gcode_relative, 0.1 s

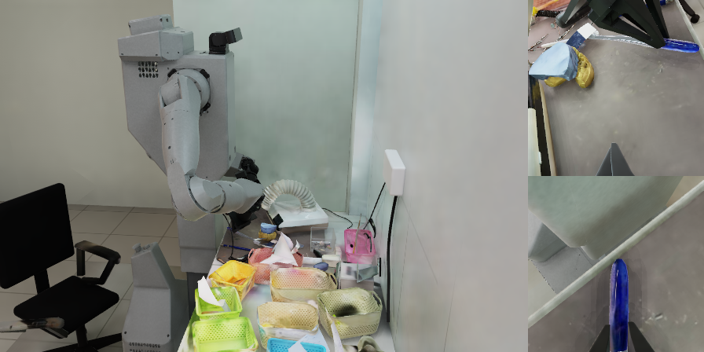R 160 -100 26, -41 33 -85, 62 78 0, 10. L 200 54 77, 13 -90 -42, -92 5 -38, 0. Camera 461 -1812 883, -10 93 -34, 99 11 0

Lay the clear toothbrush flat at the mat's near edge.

T1 G91 G1 X-0.2 Y5.1 Z0.5 A0.1 B0.0 C-4.1 S0.0
